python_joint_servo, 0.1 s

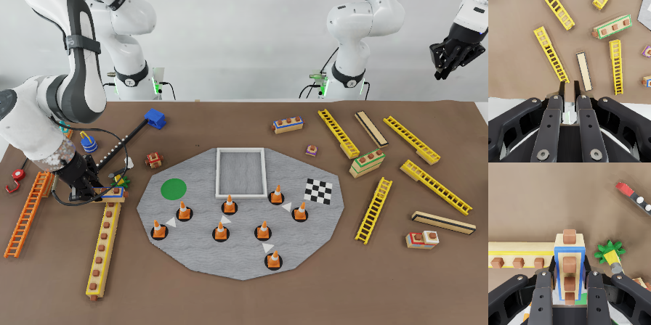R joints -4 10 -1 -122 18 129 74, 559 -398 73, -2 23 -97, -100 -2 1, 32. L joints 1 -36 8 -132 4 97 6, 355 503 316, 0 0 -100, 6 -100 0, 14. Camera 1055 -45 890, -59 4 -81, 3 100 3
right.servo_j([-0.063, 0.176, -0.022, -2.125, 0.307, 2.257, 1.287])
right.gripper.move(0.032)
left.servo_j([0.024, -0.626, 0.137, -2.306, 0.068, 1.697, 0.111])
left.gripper.move(0.014)

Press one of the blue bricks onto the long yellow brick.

right.servo_j([-0.061, 0.197, -0.015, -2.087, 0.342, 2.248, 1.292])
right.gripper.move(0.000)
left.gripper.move(0.013)
